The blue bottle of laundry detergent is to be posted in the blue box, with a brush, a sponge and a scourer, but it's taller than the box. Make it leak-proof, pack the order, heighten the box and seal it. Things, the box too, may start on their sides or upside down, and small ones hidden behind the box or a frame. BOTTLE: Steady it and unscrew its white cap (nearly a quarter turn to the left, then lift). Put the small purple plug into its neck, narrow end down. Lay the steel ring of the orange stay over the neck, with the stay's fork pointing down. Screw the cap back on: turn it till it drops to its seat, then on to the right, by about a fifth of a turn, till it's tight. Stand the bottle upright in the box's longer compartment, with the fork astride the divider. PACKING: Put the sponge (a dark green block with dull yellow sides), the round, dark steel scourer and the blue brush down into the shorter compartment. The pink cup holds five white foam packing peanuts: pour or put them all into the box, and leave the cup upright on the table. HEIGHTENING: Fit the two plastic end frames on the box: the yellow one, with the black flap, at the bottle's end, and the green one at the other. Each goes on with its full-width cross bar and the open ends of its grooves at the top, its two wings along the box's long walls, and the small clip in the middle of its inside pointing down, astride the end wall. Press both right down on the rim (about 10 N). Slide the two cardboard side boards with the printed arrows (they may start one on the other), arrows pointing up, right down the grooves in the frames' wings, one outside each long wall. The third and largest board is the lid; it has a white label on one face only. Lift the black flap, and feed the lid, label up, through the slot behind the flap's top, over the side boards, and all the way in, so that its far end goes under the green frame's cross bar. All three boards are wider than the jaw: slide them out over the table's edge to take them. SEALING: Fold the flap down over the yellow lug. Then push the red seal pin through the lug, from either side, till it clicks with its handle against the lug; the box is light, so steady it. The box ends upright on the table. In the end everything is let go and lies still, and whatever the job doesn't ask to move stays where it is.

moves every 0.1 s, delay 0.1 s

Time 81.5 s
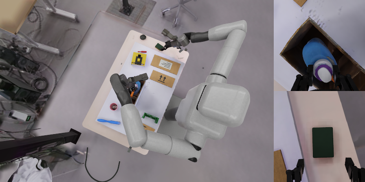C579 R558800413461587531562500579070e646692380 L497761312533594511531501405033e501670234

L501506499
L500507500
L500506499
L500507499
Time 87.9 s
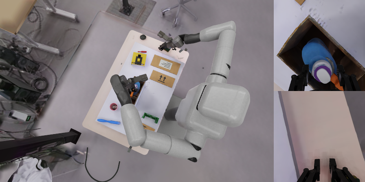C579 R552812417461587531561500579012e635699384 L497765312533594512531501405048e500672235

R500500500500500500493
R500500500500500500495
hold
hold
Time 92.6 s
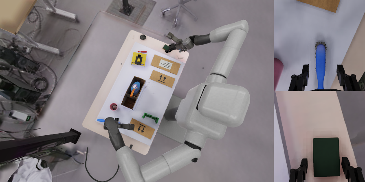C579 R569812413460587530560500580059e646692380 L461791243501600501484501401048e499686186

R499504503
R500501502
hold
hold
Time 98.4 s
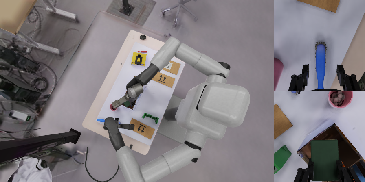C579 R484762284482598489450500586035e550688350 L461791243501600501484501401048e499686186

R498502503
R499500502
hold
hold
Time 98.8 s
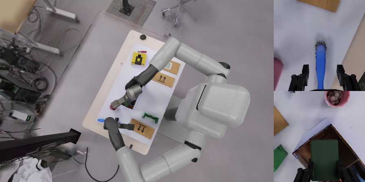C579 R484762284482598490449499586035e549686348 L461791243501600501484501401048e499686186

R500504503
R500508505500501499500
R502520504502502495500e495496489
R502528503504503492500e490495478
R500531504505504493500
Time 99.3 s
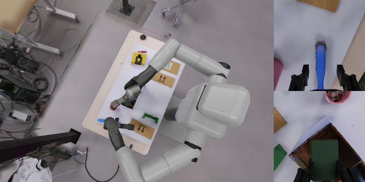C579 R485769285488599493451501587035e547687346 L461791243501600501484501401048e499686186

R500532504503505495500
R501533502502506497500
R500533500502507498500
R501533499501508497500
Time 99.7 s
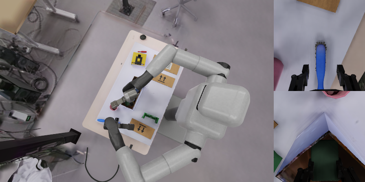C579 R484782286492600497459500591035e545692340 L461791243501600501484501401048e499686186

R501533498501508497500
R501528499501506498500
R502523499501503499500
R501518501e502523498
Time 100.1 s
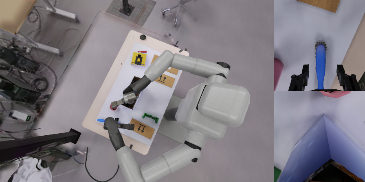C579 R485793285495600499467500594035e544699336 L461791243501600501484501401048e499686186

R501514500e503523499
R502508498
R500502500
hold
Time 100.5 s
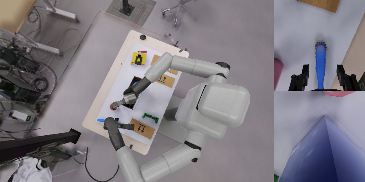C579 R485797285495600499467500594035e544704336 L461791243501600501484501401048e499686186

hold
hold
R500500501500500499515
R500500500500500499515
R500500499500500500511
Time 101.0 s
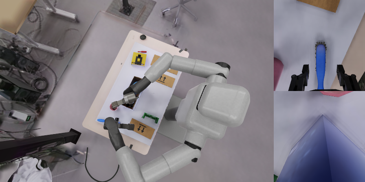C579 R485797286496600499467500594048e544704336 L461791243501600501484501401048e499686186

hold
hold
hold
hold
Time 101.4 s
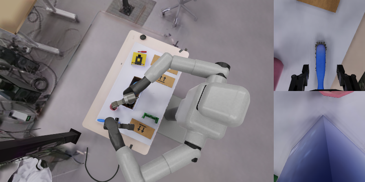C579 R485797285495600499467500594050e544703336 L461791243501600501484501401048e499686186

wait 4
R500493500
R499486500
R497469502499496502500
R497456503499491504500
R496447501498489505500e505474518
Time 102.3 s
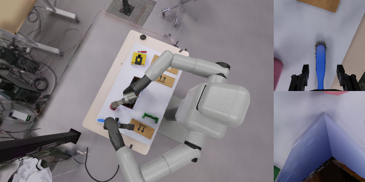C579 R485787286494600498462500592050e545698339 L461791243501600501484501401048e499686186

R497446499498489505500e505471516
R497450498496492506500
R497455498496495508500
R498468502496498507500e510474516
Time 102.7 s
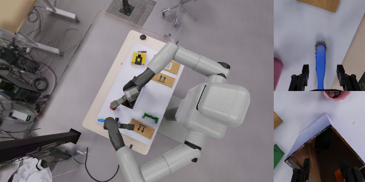C579 R484767286486599492451500587050e548688346 L461791243501600501484501401048e499686186

R498477504497499506500e509475513
R498486521499501505500
R498490530498503505500
R497489546497506507500
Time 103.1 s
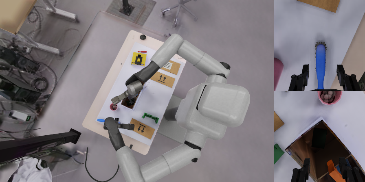C579 R483760293478597489453499588050e555682356 L461791243501600501484501401048e499686186

R498486556495507509500e537492543
R500488564495509509500e543492544
R501489566497510508500
R505496565497512507500
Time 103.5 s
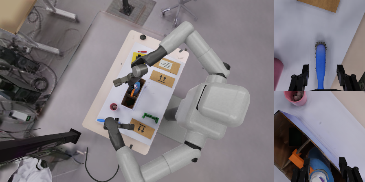C579 R483756318464593487464499593050e570681372 L461791243501600501484501401048e499686186

R508501565497514506500
R513510563498517504500
R516516562499519503500
R520523560500520501500
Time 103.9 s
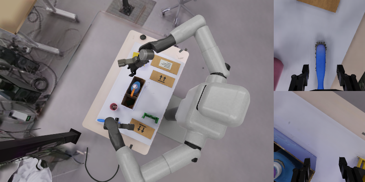C579 R486758345455589495488500599050e586684382 L461791243501600501484501401048e499686186

R522526559500521500500
R523528557500520500500
R523528558500519500500e530521508
R522528558500518500500e527521506
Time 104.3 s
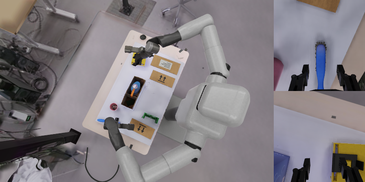C579 R495768369454589508517499599050e599689386 L461791243501600501484501401048e499686186

R521527559500518501500
R521526561501516501500
R521527560500514500500
R521527561500513500500
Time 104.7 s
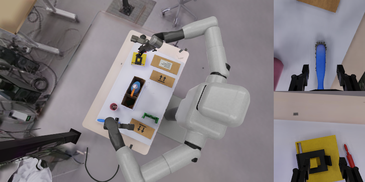C579 R503779392456588518538500592050e608695388 L461791243501600501484501401048e499686186

R521526562501512500500e513515500
R522527562501511500500e510516499
R522527560500511501500
R520525558500511501500
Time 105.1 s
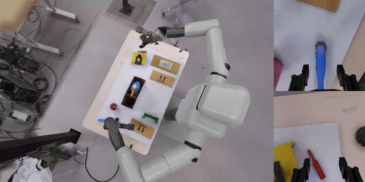C579 R511789416458587526552500585050e611700388 L461791243501600501484501401048e499686186

R520523555500510500500
R515519543501508500500
R512515535501506500500
R507511522500504500500e497510498
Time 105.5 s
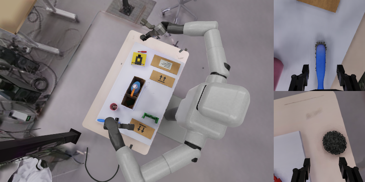C579 R517797435461587531562500579050e610703387 L461791243501600501484501401048e499686186

R506507515e499509498
R501503505
hold
hold
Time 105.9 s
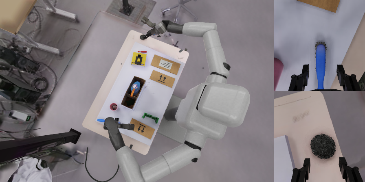C579 R518798438462587532563500577050e609705387 L461791243501600501484501401048e499686186

hold
hold
R498506502500500500518
R496512504500500500518
R494517505500500500512
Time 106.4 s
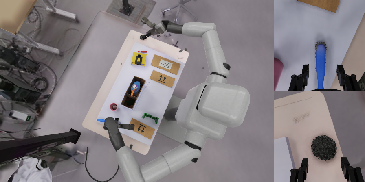C579 R517800439461587531563500578066e607706386 L461791243501600501484501401048e499686186

R494520507
R495518507
R497514506
R497512506
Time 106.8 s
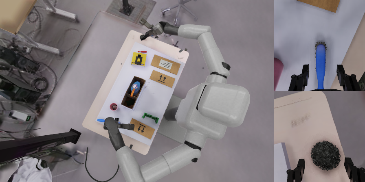C579 R515807441461587531563500578068e600710385 L461791243501600501484501401048e499686186

R496512505
R497510504
R498508504
R500505503
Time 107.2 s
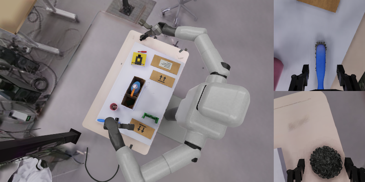C579 R513811443461587531563500578068e596712383 L461791243501600501484501401048e499686186

R500502501
hold
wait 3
R500500501500500500494
R500500501500500500494
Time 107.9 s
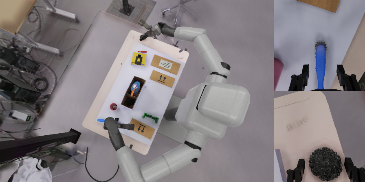C579 R513811443461587532563500577067e595713383 L461791243501600501484501401048e499686186

R500500500500500500488
R500500499500500500488
R500500499500500500488
R500500499500500500488
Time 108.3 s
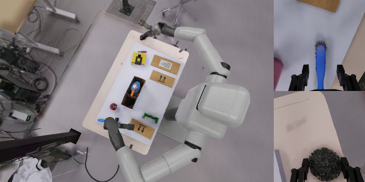C579 R513811443461587532563500577051e595713383 L461791243501600501484501401048e499686186

R501500500500500500488
R501500500500500500488
R500500500500500500488
R500500500500500500488
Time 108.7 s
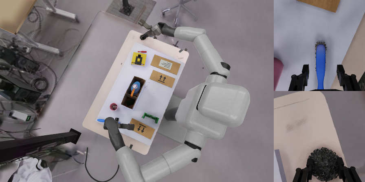C579 R513811443462587532563500577040e595713383 L461791243501600501484501401048e499686186

R500500500500500500494
R500500500500500500494
R500500500500500500494
R500500500500500500504
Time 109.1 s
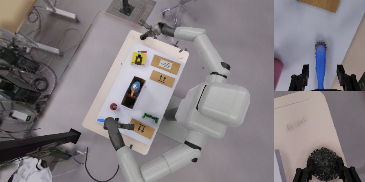C579 R513811443462587532563500577040e596712383 L461791243501600501484501401048e499686186

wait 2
R500493500
R500485500
R499472499
R497465496
R493467487500498501500
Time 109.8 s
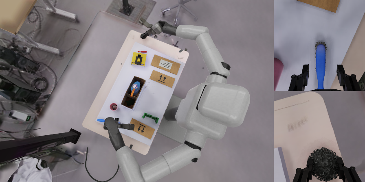C579 R514803442463587532564499577040e600709385 L461791243501600501484501401048e499686186

R491473480500496501500
R489475464499493501500
R487474454500492500500
R484471444500490500500e517497502
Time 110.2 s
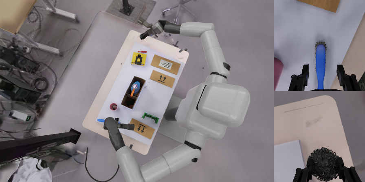C579 R511793430461587530558498582040e606704387 L461791243501600501484501401048e499686186

R482469439499489500500e514500501
R483468439499490501500
R483469438500490501500
R484468439500489500500
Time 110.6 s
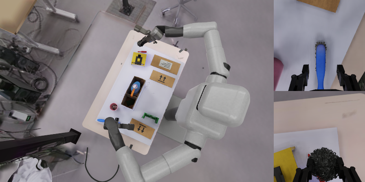C579 R505782406458588524546498589040e609703387 L461791243501600501484501401048e499686186

R483467438500489500500
R482467439500489500500
R483467438500489500500e485505498
R483467439501489501500e482506497
